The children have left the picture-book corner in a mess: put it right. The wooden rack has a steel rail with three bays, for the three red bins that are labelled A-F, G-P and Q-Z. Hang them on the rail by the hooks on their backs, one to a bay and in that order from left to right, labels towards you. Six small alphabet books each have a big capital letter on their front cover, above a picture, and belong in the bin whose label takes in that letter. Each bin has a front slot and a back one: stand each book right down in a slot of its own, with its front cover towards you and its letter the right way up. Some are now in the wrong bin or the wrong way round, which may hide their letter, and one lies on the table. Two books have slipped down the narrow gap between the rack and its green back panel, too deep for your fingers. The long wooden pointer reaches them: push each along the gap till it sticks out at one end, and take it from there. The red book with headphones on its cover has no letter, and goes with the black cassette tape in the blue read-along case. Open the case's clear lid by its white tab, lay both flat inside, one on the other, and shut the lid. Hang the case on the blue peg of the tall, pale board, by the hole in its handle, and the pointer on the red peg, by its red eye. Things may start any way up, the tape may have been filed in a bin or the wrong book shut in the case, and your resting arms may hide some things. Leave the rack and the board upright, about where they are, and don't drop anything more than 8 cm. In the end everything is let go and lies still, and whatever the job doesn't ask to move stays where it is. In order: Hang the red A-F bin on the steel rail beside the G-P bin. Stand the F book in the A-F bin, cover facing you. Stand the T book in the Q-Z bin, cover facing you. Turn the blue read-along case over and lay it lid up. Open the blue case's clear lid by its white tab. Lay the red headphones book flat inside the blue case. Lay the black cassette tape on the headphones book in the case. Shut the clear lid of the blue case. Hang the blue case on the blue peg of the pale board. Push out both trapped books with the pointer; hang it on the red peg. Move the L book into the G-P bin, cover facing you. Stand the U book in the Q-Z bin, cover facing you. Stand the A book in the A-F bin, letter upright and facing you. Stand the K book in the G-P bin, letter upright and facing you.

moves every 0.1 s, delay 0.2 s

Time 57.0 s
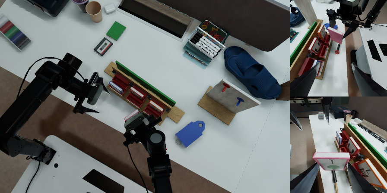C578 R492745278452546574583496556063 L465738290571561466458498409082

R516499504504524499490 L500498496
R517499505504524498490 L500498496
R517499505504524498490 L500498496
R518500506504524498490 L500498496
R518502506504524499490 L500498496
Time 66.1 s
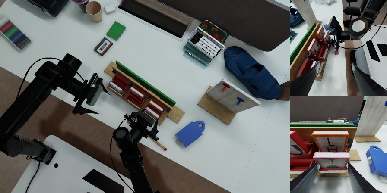C578 R513764285555533577581501442066 L465737289572560464457498410082

hold
R502499499
R501498499
R495494490
R490489481501502498500
R488488477500503499500
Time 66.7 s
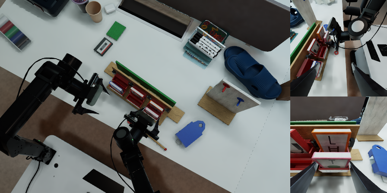C578 R512764285553534577582501443074 L465737289572560464457498410082

R492489478499504500500
R505495472495505503513
R515498466492507507513
R517501470493506506508
R521507472491505507500
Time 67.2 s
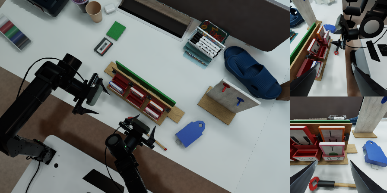C578 R509761273555540574580502440086 L465737289572560464457498410082

R526508473491505508500
R530506472490505508500
R532508477490505508500
R534509481489505509500
R532509485490505508500
